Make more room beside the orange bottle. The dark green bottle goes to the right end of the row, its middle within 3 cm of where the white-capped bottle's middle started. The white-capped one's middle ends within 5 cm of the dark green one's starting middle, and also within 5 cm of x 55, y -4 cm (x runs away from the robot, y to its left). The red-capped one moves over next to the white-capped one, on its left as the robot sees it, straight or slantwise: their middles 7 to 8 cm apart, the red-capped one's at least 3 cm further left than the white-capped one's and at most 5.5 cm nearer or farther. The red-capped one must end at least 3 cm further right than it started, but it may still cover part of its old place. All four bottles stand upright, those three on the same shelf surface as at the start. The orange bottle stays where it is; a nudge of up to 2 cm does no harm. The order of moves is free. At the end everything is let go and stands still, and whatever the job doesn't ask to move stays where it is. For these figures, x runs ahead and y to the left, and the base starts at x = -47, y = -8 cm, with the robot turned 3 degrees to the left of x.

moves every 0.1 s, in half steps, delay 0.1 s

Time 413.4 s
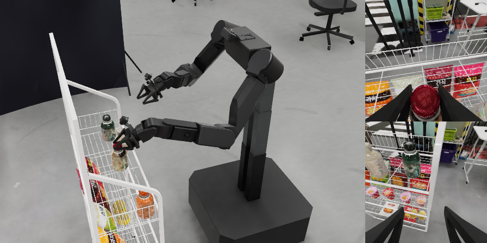C534 R447776695424543450445499583057e505780787 L428770595411543484483501598038e546769608

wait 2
L505502517
L509502535
L510506555
L510514561
L511522553
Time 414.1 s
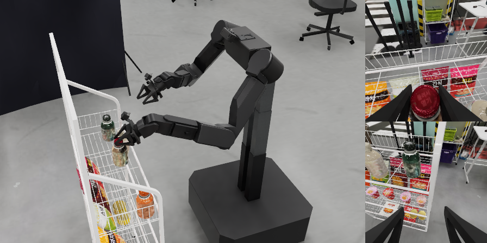C534 R447776695424543450445499583057e505780787 L428767601411542484482500598038e546770610

L511518536
L506520524
L505520517
L505528515
L505530515
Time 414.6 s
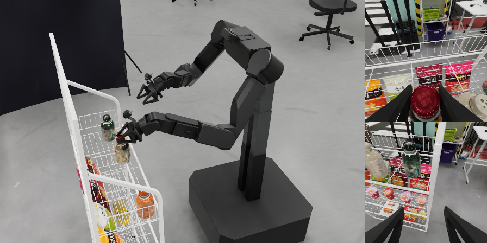C534 R447776695424543450445499583057e505780787 L430769607411542485483500599038e547774613

L505528515
L504528512
L504528508
L502522505
L504522506
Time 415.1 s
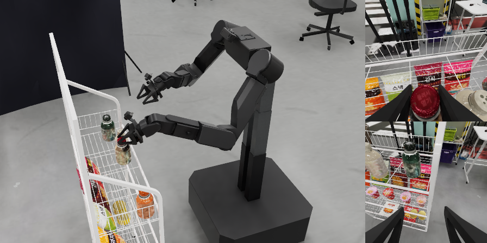C534 R447776695424543450445499583057e505780787 L430772608410542485483500599038e548775613

L504522506
L502522505
L502522505
L503522503
L503518503
L503512499
L500506500
